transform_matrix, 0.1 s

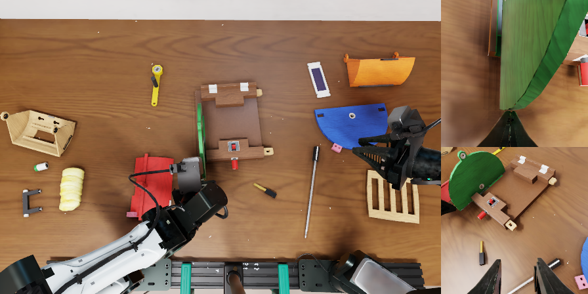R 251 -243 232, 46 71 -54, 74 -64 -22, 23. L 218 77 44, 64 -17 -75, 8 -96 29, 0. Camera 63 34 786, 32 0 -95, 1 -100 0
right matrix: 0.499 0.735 0.459 0.251 0.298 -0.643 0.706 -0.243 0.814 -0.215 -0.539 0.232; gripper: 0.023
left matrix: 0.767 0.076 0.637 0.218 0.238 -0.955 -0.174 0.077 0.595 0.285 -0.751 0.044; gripper: 0.000

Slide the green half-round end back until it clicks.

right matrix: 0.498 0.735 0.460 0.251 0.297 -0.643 0.706 -0.243 0.815 -0.215 -0.538 0.232; gripper: 0.022
left matrix: 0.773 0.069 0.630 0.228 0.216 -0.963 -0.159 0.079 0.596 0.259 -0.760 0.040
